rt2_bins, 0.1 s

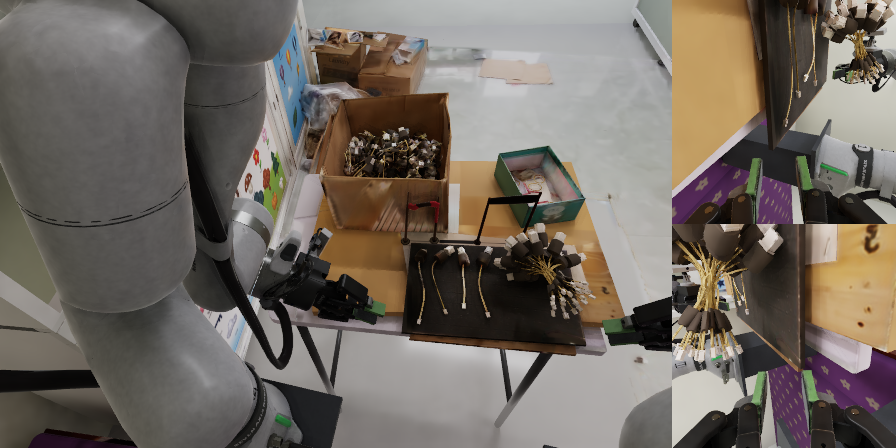R 260 -279 50, -9 89 -45, 2 -45 -89, 29. L 223 108 47, 3 -89 -45, 4 -45 89, 29. Camera -102 2 710, 59 26 -76, 25 -96 -13

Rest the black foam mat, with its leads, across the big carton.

0 128 128 128 128 128 128 168 128 128 128 128 128 128 169
